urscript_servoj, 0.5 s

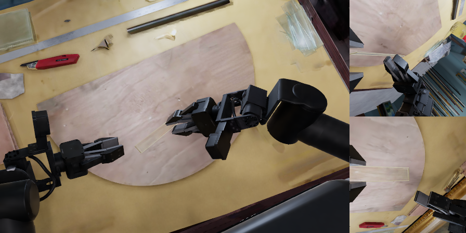R joints -1 -39 35 -119 30 -4 44, 321 -4 108, 25 78 -58, 72 25 65, 24. L joints 4 34 1 -115 25 63 -77, 314 154 142, -3 -94 -33, -68 -22 70, 35. Camera 167 57 822, 24 -9 -97, -37 -93 0
servoj([-0.0179, -0.6884, 0.6113, -2.0728, 0.5287, -0.0715, 0.7684]) # right
rq_move(197) # right
servoj([0.0633, 0.5938, 0.0253, -2.0052, 0.4317, 1.1024, -1.3379]) # left
rq_move(170) # left

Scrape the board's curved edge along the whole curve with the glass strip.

servoj([0.0447, -0.6615, 0.6458, -2.1341, 0.6454, -0.0538, 0.6771]) # right
rq_move(255) # right
servoj([0.0543, 0.5614, 0.0003, -2.0294, 0.4253, 1.1265, -1.3030]) # left
rq_move(173) # left
